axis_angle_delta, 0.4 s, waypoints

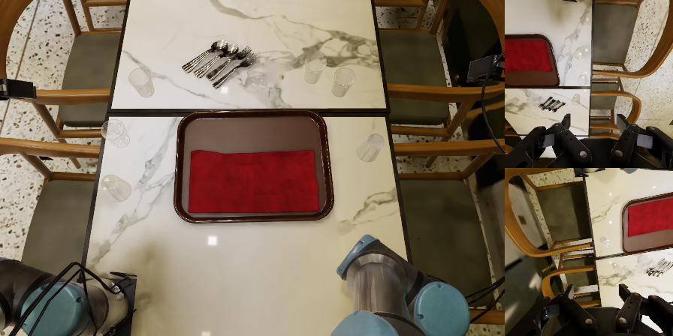R 411 -457 411, 41 -1 -91, 13 99 4, 88. L 379 438 416, 47 -1 -88, 0 100 -1, 87. Camera 25 -6 978, 35 0 -94, 0 -100 0

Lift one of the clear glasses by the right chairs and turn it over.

right position: 14.8 4.1 -9.1; rotation: -0.01 0.36 -0.93 31.1
